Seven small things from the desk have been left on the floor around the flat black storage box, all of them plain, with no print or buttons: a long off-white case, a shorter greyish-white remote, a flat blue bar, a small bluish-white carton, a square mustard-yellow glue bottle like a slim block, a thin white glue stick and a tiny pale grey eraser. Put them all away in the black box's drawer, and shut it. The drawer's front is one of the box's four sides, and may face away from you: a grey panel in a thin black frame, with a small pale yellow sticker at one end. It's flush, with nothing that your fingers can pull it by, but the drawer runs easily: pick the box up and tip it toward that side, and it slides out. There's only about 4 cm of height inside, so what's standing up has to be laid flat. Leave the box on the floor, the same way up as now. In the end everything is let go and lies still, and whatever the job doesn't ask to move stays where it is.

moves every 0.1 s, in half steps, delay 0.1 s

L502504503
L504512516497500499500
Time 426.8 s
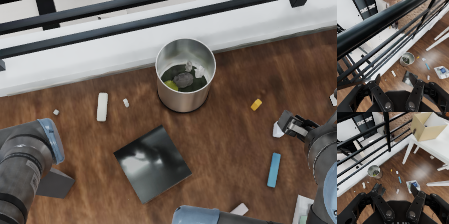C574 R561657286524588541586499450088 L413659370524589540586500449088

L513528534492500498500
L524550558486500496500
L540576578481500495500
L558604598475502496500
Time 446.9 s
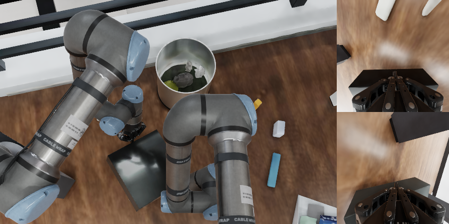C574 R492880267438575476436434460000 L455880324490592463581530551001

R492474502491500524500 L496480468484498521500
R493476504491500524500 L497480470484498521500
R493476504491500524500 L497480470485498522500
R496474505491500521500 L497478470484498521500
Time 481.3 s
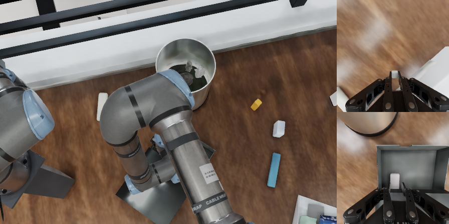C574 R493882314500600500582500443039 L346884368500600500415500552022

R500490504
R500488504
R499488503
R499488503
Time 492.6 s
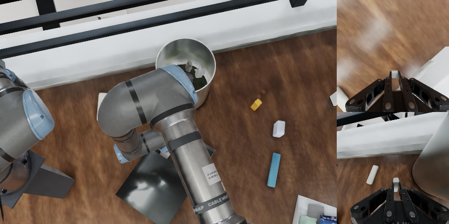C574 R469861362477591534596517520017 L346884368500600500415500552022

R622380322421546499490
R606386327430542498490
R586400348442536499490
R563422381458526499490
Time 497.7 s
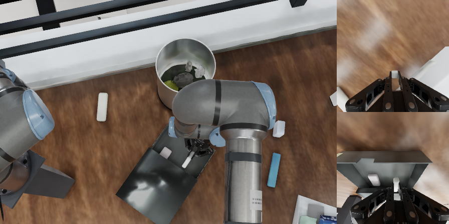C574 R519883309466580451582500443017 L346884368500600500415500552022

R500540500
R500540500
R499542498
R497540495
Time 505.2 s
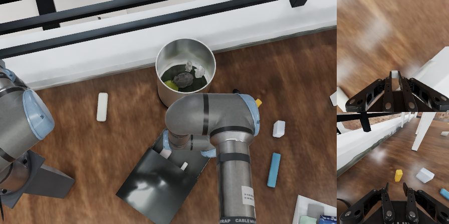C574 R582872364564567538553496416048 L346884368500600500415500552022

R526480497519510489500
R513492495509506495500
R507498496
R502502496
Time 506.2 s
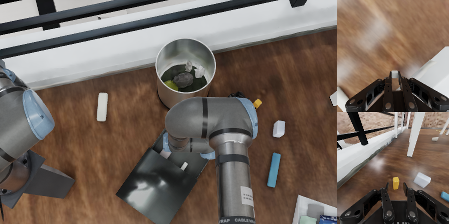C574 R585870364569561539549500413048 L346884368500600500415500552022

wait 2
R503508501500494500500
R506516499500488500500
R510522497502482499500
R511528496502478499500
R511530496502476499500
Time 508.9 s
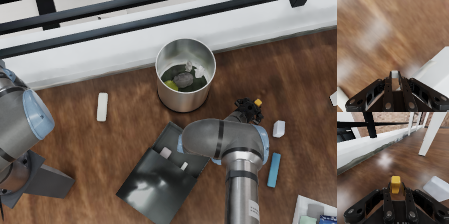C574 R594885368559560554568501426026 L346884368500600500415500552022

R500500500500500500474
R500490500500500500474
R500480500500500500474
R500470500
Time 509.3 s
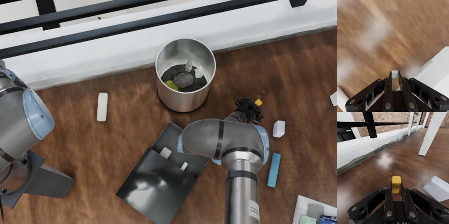C574 R594885368558560554568500426026 L346884368500600500415500552022

R499460503
R500458504490498510490
R499458503477494520490
R499460503467492530490
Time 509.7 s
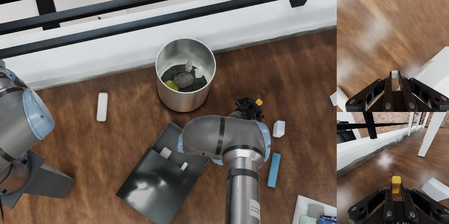C574 R594882367558562553568500427026 L346884368500600500415500552022

R498460501459490537490
R497460499454490540490
R496460498453488543490
R495458496451488544490
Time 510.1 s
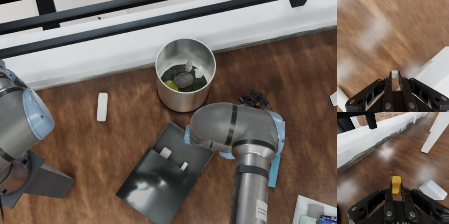C574 R594877368544579542571498430026 L346884368500600500415500552022

R495458496451488544490
R497456495451488544490
R497456495451488544490
R498456497451488544490
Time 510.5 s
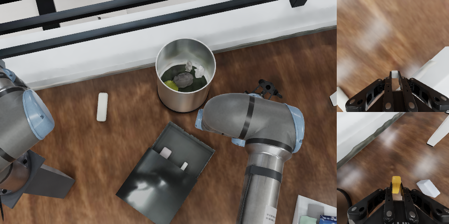C574 R593874367529592528575497434026 L346884368500600500415500552022

R496454498453490543490
R498462501463492532490
R498472501476494523490
R501480502486498512490
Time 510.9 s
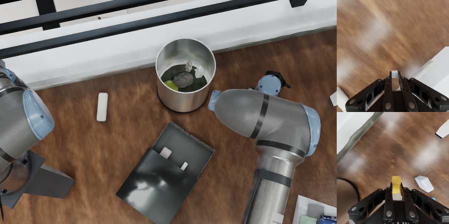C574 R592869366510599509578498438026 L346884368500600500415500552022

R502486503494498506490
R502490503
R503492505
R501494506
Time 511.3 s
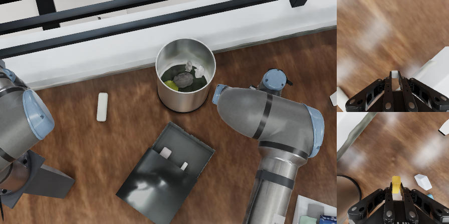C574 R592868366507600506579498439026 L346884368500600500415500552022

R502496503
hold
hold
hold
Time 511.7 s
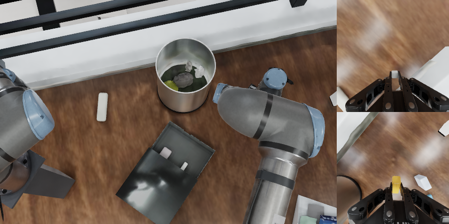C574 R593867367507600507579498439026 L346884368500600500415500552022

hold
hold
R441514481492498509490
R300534428469492534490
R302534431470492533490
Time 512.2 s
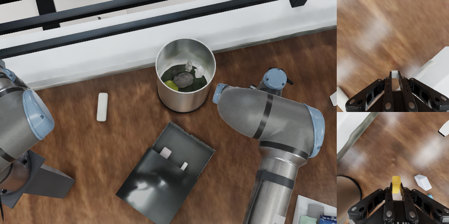C574 R591868366506600506579499439026 L346884368500600500415500552022

R160532348442488556490
R224522367452490546490
R286512392461494536490
R221488321440494544490
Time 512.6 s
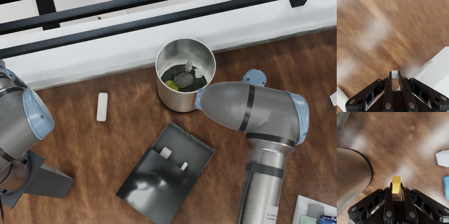C574 R555872351486598485582503443026 L346884368500600500415500552022

R283484354453496534490
R329484381462498526490
R294462332445498529490
R346468367457500522490
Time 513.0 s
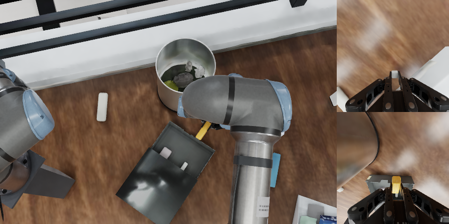C574 R532871336474592469582504443026 L346884368500600500415500552022

R343458357455500521490
R390468397467500514490
R428476430477500508490
R458486459487500505490
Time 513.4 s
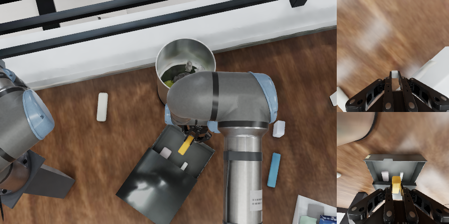C574 R514867320467582454582501443026 L346884368500600500415500552022

R479492480494500501490
R490496490
R495498496
hold
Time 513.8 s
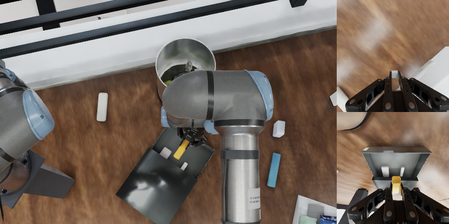C574 R511866316466580450582500443026 L346884368500600500415500552022

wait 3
R501510502
R500520500
R502528499
R501538495
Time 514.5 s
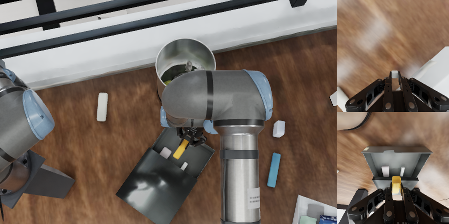C574 R510866317466580451582500443026 L346884368500600500415500552022

R501540495
R503542494
R503544494
R503544494
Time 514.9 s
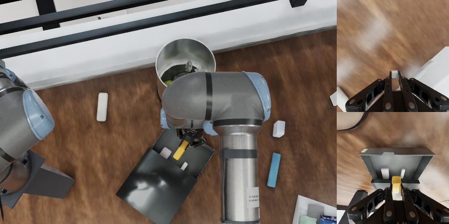C574 R510871317466580451582500443026 L346884368500600500415500552022

R503544494
R503544494
R503544494
R503544494
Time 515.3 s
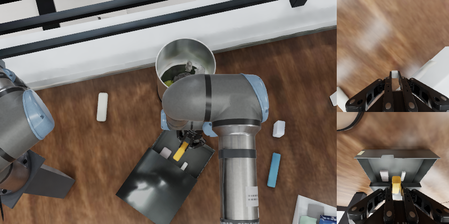C574 R511876316466580451582500443026 L346884368500600500415500552022

R504544495
R502544496
R502544496
R502546496
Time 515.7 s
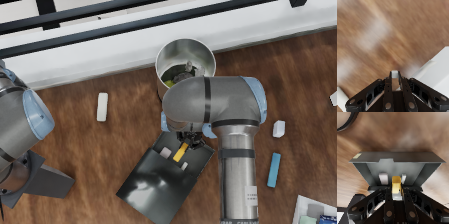C574 R511881316466580451582500443026 L346884368500600500415500552022

R502546496
R502546496
R502544496
R502544496
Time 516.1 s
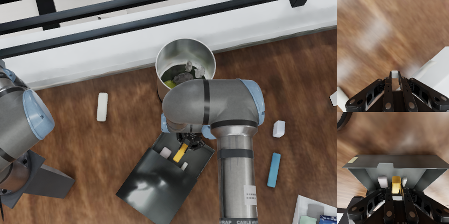C574 R511886316466580451582500443026 L346884368500600500415500552022

R501542493
R499542489
R494534481
R488526475
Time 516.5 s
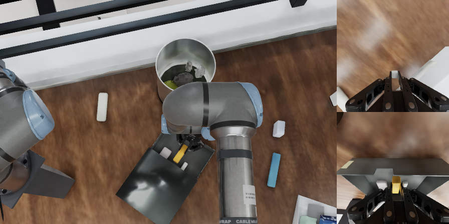C574 R511890316466580451582500443026 L346884368500600500415500552022

R483518470
R480512465
R478508462
R478506462
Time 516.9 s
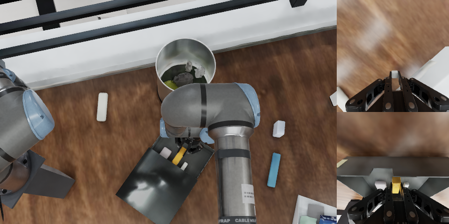C574 R509892313466580451582500443026 L346884368500600500415500552022

R477504460
R477504460
R479506464
R480510465
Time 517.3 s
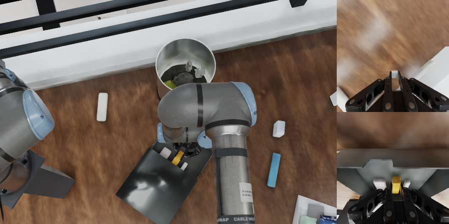C574 R506892309466580451582500443026 L346884368500600500415500552022

R485512474
R491512480
R495510487498500501514
R497506490498500501511
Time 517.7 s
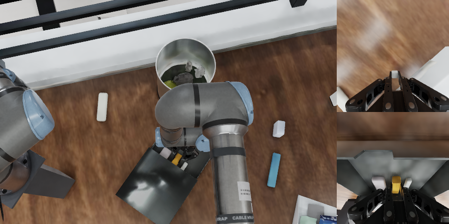C574 R504893307466580451582500443026 L346884368500600500415500552022

R499504494498500501511
R500502496498500501511
R504496500500500500510
R507488505
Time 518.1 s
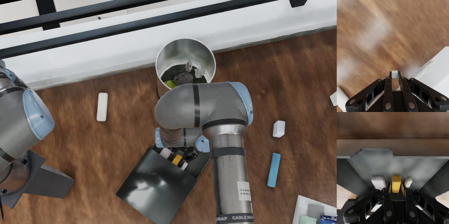C574 R504893306466580450582500443037 L346884368500600500415500552022

R509480508
R512472514
R512466516
R512464516
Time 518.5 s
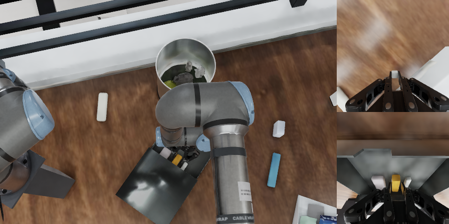C574 R505891307466580450582500443036 L346884368500600500415500552022

R510462513
R508462509
R507460508
R506460506
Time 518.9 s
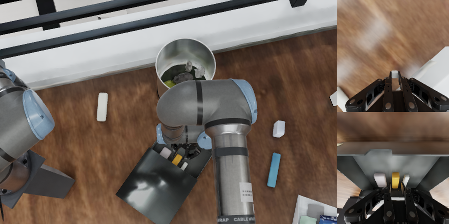C574 R506888308466580450582500443036 L346884368500600500415500552022

R504460507500500500519
R503460505500500500520
R503460505500500500519
R503460505500500500519
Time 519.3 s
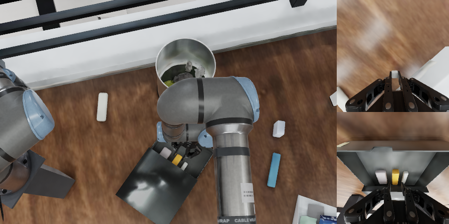C574 R506883309466580450582500443041 L346884368500600500415500552022

R505468504500500500510
R504478502
R504486502
R502492503
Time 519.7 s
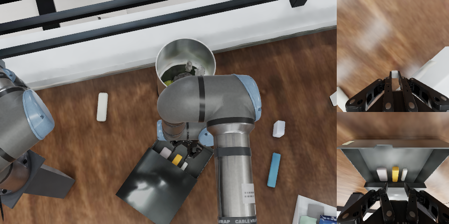C574 R506879309466579450582500443056 L346884368500600500415500552022

R501496502
R501496502
hold
hold
hold
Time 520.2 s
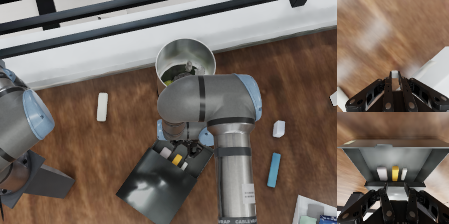C574 R506879309466579450582500443056 L346884368500600500415500552022

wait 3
R509502504503500501500
R536504511510498501500
R577508523520494502500
R629510532533490502500
R680510538545486502500
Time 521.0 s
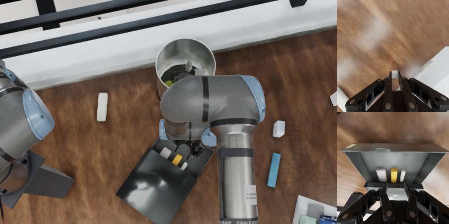C574 R512879311466582454583503444056 L346884368500600500415500552022

R732508536554480497500
R776504524560478491500
R725502515548482491500
R747496497547480485500
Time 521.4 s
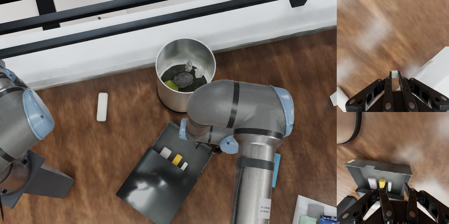C574 R540880315469591471587514453056 L346884368500600500415500552022

R765490476545478479500
R714490475536482482500
R737484455535482476500
R744478435532482471500
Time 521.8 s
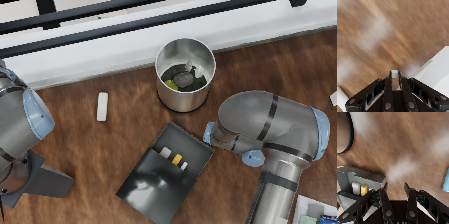C574 R565879314477596484591515461056 L346884368500600500415500552022

R693480443525486474500
R700476427523486471500
R689474420518486471500
R675474419515488473500
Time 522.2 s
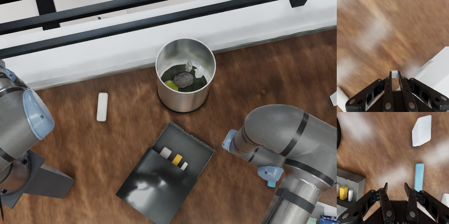C574 R590877307489599494595509469056 L346884368500600500415500552022

R641478429510490478500
R595484448507492484500
R556490468504496491500
R530494483
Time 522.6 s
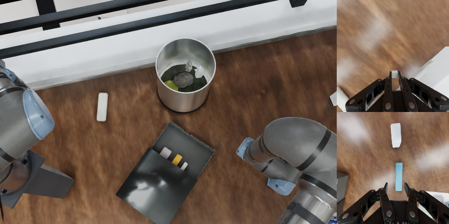C574 R608874299498600499596501473056 L346884368500600500415500552022

R514496492
R507498496
hold
hold
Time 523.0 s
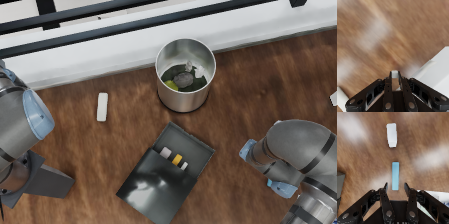C574 R611874297500600500597500474056 L346884368500600500415500552022

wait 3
L522502502
L580502498
L653504486
L724504464500502500490
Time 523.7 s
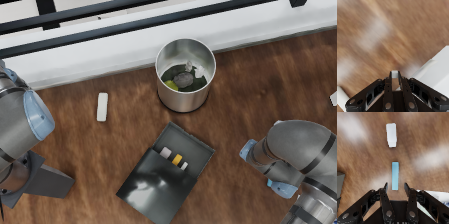C574 R611874297500600500597500474056 L351884368500600501414499552022

L762502438
L711500442
L692498429499504498490
L645498436
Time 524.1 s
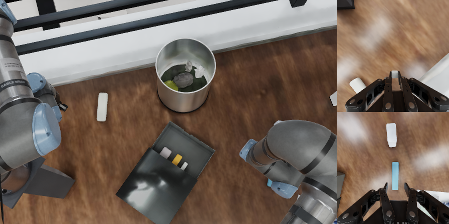C574 R611874297500600500597500474056 L376884364500600501415499552022

L600498450
L564498466
L535500480
L518500487
